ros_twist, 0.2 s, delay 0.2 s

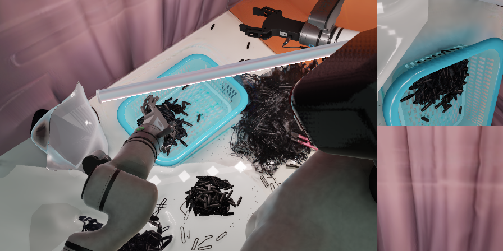R 424 -317 147, 93 26 -26, 27 -96 -2, 62. L 361 28 148, 47 -55 -69, 82 -1 57, 61. Camera 68 206 789, 33 -28 -90, -66 -76 0

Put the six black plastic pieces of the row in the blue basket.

finished: true
